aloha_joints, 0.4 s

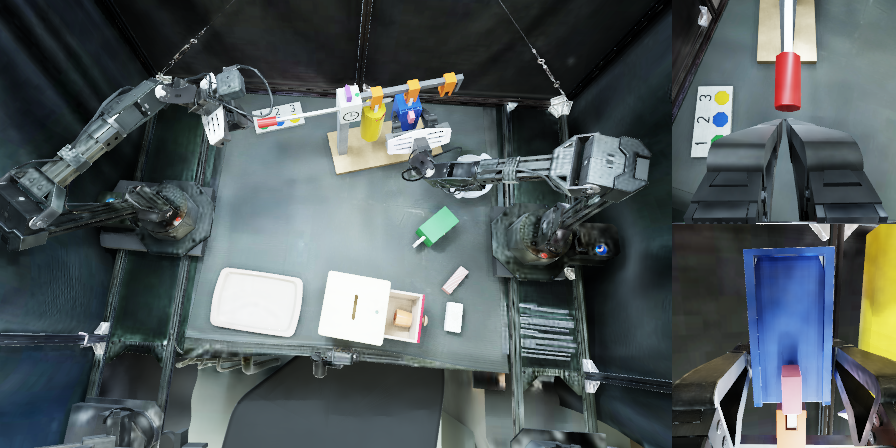R joints -15 4 38 -93 55 -52, 274 -119 175, 90 23 -38, -26 97 -3, 54. L joints 56 -37 42 -29 55 49, 179 249 240, 19 -62 -76, -96 -28 0, 0. Camera -275 21 1054, 27 2 -96, 7 -100 0
[0.981, -0.652, 0.730, -0.508, 0.951, 0.861, 0.00, -0.261, 0.076, 0.660, -1.616, 0.965, -0.907, 0.83]

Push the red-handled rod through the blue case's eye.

[0.969, -0.654, 0.734, -0.504, 0.946, 0.852, 0.00, -0.260, 0.063, 0.656, -1.609, 0.961, -0.913, 0.20]
